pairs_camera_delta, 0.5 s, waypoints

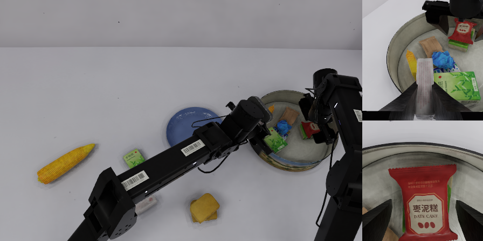R 421 25 869, 20 45 87, 15 86 -48, 70. L 228 6 769, 65 -18 74, 55 78 -30, 19. Camera 788, 0 -52 -86

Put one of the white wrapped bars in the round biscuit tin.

R: position x=+1 y=-39 z=-68 rotation rx=+0.3 ry=-1.7 rz=-5.2 grip=+1 | L: position x=+43 y=+16 z=+38 rotation rx=-0.1 ry=-1.0 rz=-2.4 grip=-3
